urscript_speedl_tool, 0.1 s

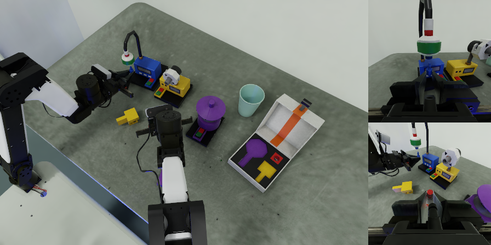R -74 720 439, -24 52 82, 96 1 27, 14. L -191 737 629, 61 15 78, 79 -1 -62, 14. Camera 821, 0 87 50, 100 0 0

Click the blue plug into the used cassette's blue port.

speedl(in_tool([0.008, -0.002, -0.022, 0.03, -0.01, -0.01]), a=5) # right
rq_move(255) # right
speedl(in_tool([0.003, 0.028, -0.007, -0.08, 0.00, 0.01]), a=5) # left
rq_move(247) # left
